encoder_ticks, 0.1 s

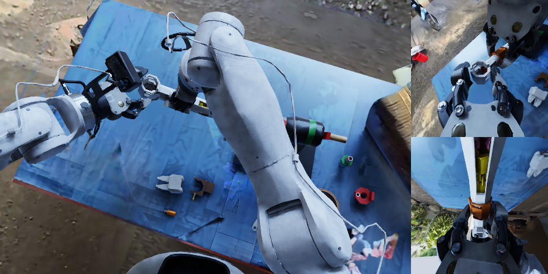R joints -9 -104 46 -36 138 47 -88, 533 99 169, 5 31 -95, -100 6 -3, 44. L joints -21 -30 37 -106 17 3 1, 532 165 208, 68 -59 -43, -72 -64 -26, 44. Camera 232 -15 857, 30 5 -95, 17 -98 0
1949,864,2575,1637,3615,2588,1049,44,1808,1712,2466,840,2236,2078,2064,44

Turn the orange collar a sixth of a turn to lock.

1949,864,2575,1637,3615,2588,1049,3,1808,1712,2466,840,2236,2078,2064,1
